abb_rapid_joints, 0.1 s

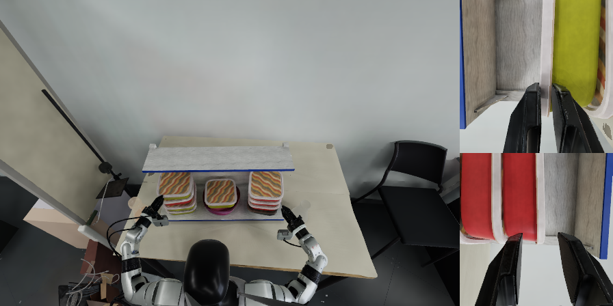R joints -13 -48 -38 15 -32 -61 25, 311 -269 204, 87 50 2, -5 4 100, 29. L joints -11 53 27 2 26 -36 -18, 349 256 220, 93 -38 -1, -1 0 -100, 9. Camera -78 -62 1016, 65 3 -76, 2 -100 -1
T_ROB_R: MoveAbsJ [-12.7,-47.8,-37.5,15.4,-32.5,-61.1,25.3], vmax, fine, tool0;
T_ROB_R: g_MoveTo 29.2;
T_ROB_L: MoveAbsJ [-11.4,53.1,26.6,1.9,25.9,-35.9,-17.8], vmax, fine, tool0;
T_ROB_L: g_MoveTo 8.9;

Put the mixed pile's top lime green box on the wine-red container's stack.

T_ROB_R: g_MoveTo 29.3;
T_ROB_L: MoveAbsJ [-12.0,55.5,28.7,-0.2,21.1,-33.9,-22.0], vmax, fine, tool0;
T_ROB_L: g_MoveTo 0.0;
